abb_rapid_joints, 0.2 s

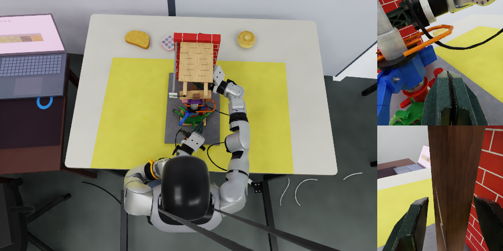R joints -78 -27 28 71 42 -3 57, 458 -35 180, 50 86 -8, 86 -51 0, 44. L joints -33 18 -53 -41 -24 50 44, 275 -58 135, 87 -49 -9, -49 -83 -27, 0. Camera -5 0 1024, 30 -1 -96, 0 -100 1
T_ROB_R: MoveAbsJ [-78.2,-26.6,28.2,70.9,42.1,-2.7,56.5], vmax, fine, tool0;
T_ROB_R: g_MoveTo 44.2;
T_ROB_L: MoveAbsJ [-33.1,18.3,-53.3,-41.0,-23.6,50.1,43.7], vmax, fine, tool0;
T_ROB_L: g_MoveTo 0.0;

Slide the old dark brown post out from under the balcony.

T_ROB_R: g_MoveTo 0.0;
